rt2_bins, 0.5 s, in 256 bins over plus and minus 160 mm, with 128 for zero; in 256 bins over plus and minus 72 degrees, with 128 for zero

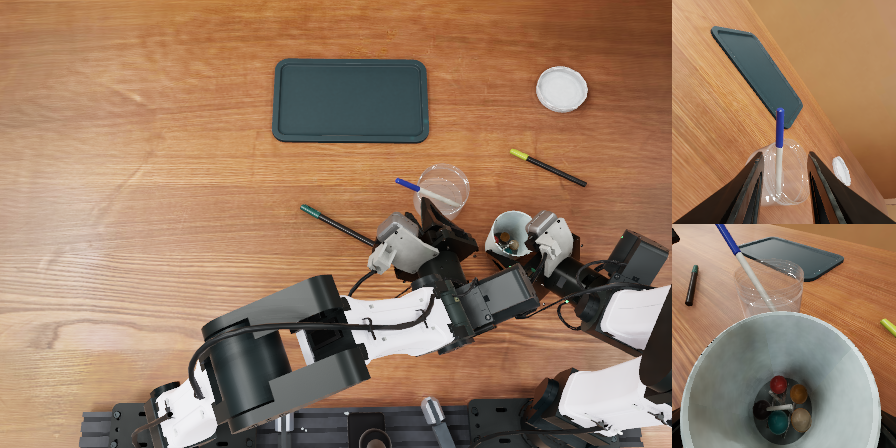R 264 -231 40, 66 59 -46, 66 -75 -1, 63. L 288 -86 110, 94 17 -30, 34 -59 73, 34. Camera 8 36 881, 32 0 -95, -1 -100 0

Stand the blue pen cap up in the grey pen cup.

0 128 128 128 128 128 128 194 137 141 128 125 129 123 162
